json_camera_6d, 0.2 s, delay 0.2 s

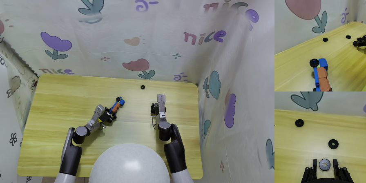R 119 84 1303, -6 -46 89, 100 -5 4, 38. L -147 120 1280, 56 -41 72, 75 61 -24, 28. Camera 1248, 1 -39 -92
{"right": {"position": [0.119, 0.084, 1.303], "rotation": [-0.028, -0.887, -0.461, 0.998, -0.052, 0.041], "gripper": 0.038}, "left": {"position": [-0.147, 0.120, 1.280], "rotation": [0.339, -0.681, -0.649, 0.754, 0.609, -0.245], "gripper": 0.028}}

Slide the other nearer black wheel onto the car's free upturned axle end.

{"right": {"position": [0.119, 0.085, 1.305], "rotation": [-0.032, -0.887, -0.461, 0.998, -0.055, 0.038], "gripper": 0.014}, "left": {"position": [-0.148, 0.119, 1.280], "rotation": [0.339, -0.681, -0.650, 0.754, 0.609, -0.245], "gripper": 0.015}}
